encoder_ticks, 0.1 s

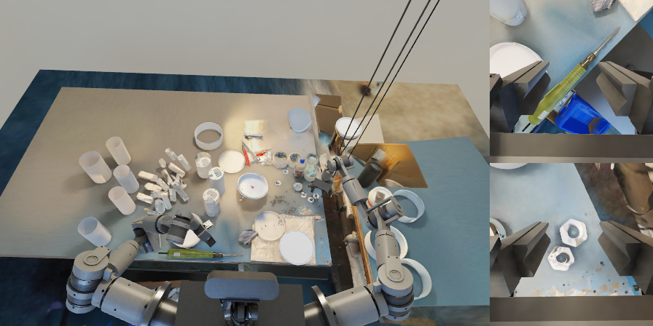R joints 155 -61 -131 -39 52 86 45, 638 -421 41, 12 -7 -99, -46 -89 0, 51. L joints 38 89 -39 -122 -50 125 -57, 301 155 216, 13 -13 -98, -73 -68 0, 49. Camera -129 6 1463, 56 -1 -83, 3 -100 2
3814,1358,554,1602,2637,3022,2561,51,2477,3065,1599,663,1477,3474,1399,49

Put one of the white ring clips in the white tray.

3809,1358,555,1601,2636,3015,2563,52,2482,3068,1591,666,1468,3480,1387,51
